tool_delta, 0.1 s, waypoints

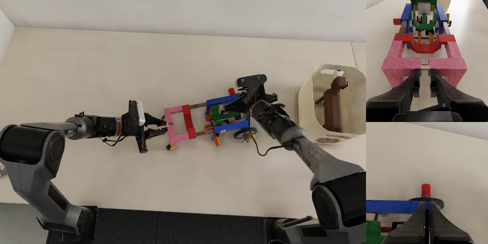R 191 753 392, -14 72 68, 98 -1 21, 4. L -69 788 297, 86 49 18, 20 0 -98, 28. Camera 878, 0 93 37, 100 0 0

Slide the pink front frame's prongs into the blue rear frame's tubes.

R500500500500500500496 L504499508500499499472
